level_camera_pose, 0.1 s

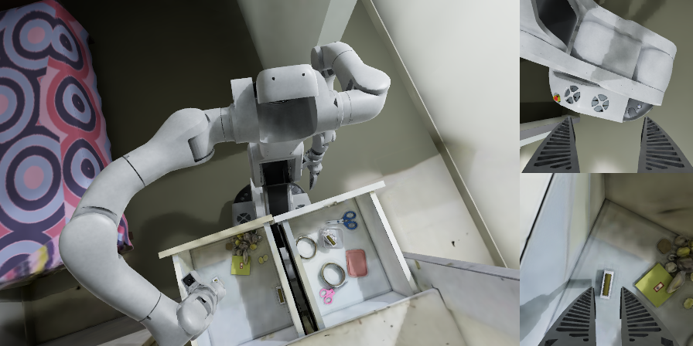R -165 994 -209, 0 100 -3, 74 2 67, 44. L 249 1323 273, -9 92 -39, -43 31 84, 119. Base. Camera 1055, 0 97 23, 100 0 0
R459749198500600497574502567044 L562831318491592461457531584119 B500500500

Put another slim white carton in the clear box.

R459752198500600498574501567046 L562831318491592461457531585119
